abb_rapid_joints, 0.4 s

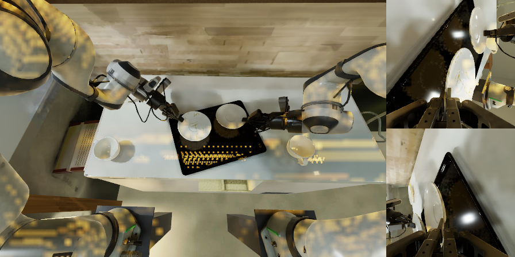R joints -9 22 -1 -145 92 125 -72, 452 -212 55, 31 77 -55, -23 -50 -83, 4. L joints 5 34 -9 -119 -50 112 60, 448 92 65, -37 -75 -54, -24 -49 84, 5. Camera 84 19 709, 44 2 -90, 2 -100 -1
T_ROB_R: MoveAbsJ [-9.3,22.1,-1.0,-144.6,91.9,124.5,-72.4], vmax, fine, tool0;
T_ROB_R: g_MoveTo 4.2;
T_ROB_L: MoveAbsJ [4.9,34.0,-8.6,-119.1,-50.3,112.4,60.3], vmax, fine, tool0;
T_ROB_L: g_MoveTo 4.5;

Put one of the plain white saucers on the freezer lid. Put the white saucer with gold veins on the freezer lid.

T_ROB_R: MoveAbsJ [-9.2,20.2,-1.2,-145.9,91.5,124.1,-72.7], vmax, fine, tool0;
T_ROB_R: g_MoveTo 0.0;
T_ROB_L: MoveAbsJ [5.0,33.7,-8.6,-119.2,-50.2,112.1,60.4], vmax, fine, tool0;
T_ROB_L: g_MoveTo 0.0;
